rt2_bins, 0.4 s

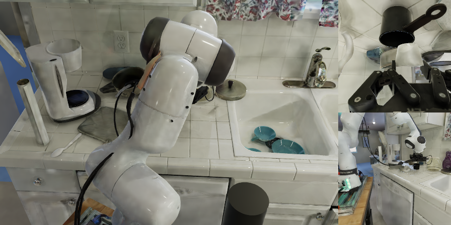R 629 284 306, 18 79 -59, -98 21 -2, 55. Camera -381 -305 1095, 69 37 -62, 48 -88 0

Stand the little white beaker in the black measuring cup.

0 136 125 128 144 126 122 214
